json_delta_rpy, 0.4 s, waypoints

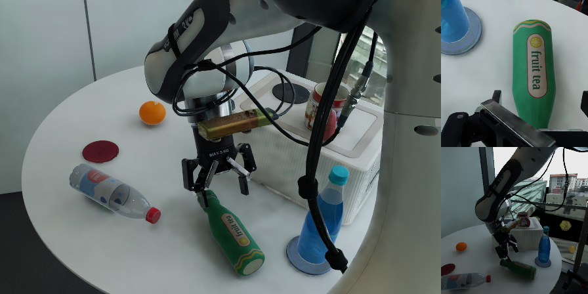R 454 86 95, -49 -20 -85, -37 93 0, 88. Camera -123 217 702, 77 -14 -62, -12 -99 8

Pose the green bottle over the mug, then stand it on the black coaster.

{"arm": {"position": {"x": -39.9, "y": -16.2, "z": -67.7}, "rotation": {"roll": 0.0, "pitch": 0.2, "yaw": 0.2}}}
